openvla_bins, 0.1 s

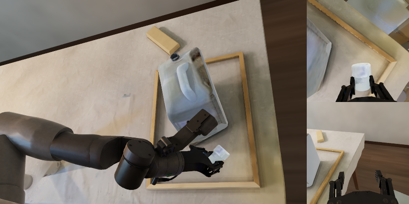R 363 -46 458, -11 -62 78, 91 -38 -18, 64. L 158 148 657, 78 10 62, 49 51 -70, 28. Camera 717, -43 -46 -78

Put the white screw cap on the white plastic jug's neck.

120 129 128 124 120 121 226 126 125 120 133 138 132 0
